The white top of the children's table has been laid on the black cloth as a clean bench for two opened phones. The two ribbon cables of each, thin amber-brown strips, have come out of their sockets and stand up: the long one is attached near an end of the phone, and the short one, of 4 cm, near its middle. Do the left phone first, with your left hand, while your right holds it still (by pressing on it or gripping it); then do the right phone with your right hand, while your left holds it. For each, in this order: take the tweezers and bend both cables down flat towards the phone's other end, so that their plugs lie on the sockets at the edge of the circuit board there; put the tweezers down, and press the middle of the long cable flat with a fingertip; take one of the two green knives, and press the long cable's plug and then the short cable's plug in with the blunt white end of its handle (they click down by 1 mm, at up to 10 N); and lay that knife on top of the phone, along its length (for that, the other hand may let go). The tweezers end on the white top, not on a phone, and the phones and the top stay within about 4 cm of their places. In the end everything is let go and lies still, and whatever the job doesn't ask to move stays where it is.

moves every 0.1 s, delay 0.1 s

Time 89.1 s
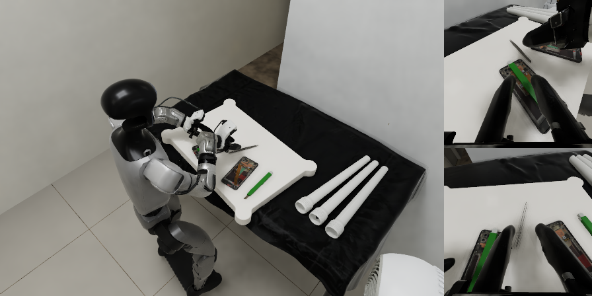C547 R514731469569558543554499416031e484712405 L491733480586547480479498402023e407706476

R509501505500506499500 L495502505501501501500
R508501505500506499500 L495502505501501501500
R509500505500506499500 L495502505
R506500503500504499500 L496502505501500500500
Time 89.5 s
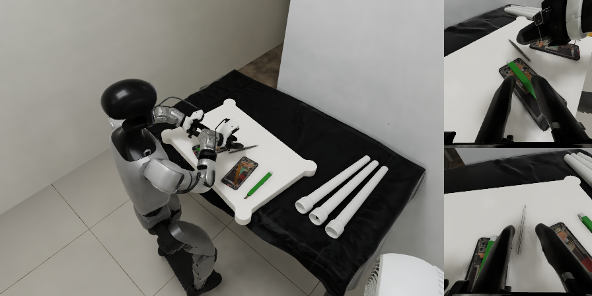C547 R517732471571559538548499412031e483711408 L490733480586547478476498403023e406705476

R506500503500503499500 L496502505
R505500504500503499500 L497502505
R504499505500503499500 L497502504501500501500
R504499504500503499500 L497501504
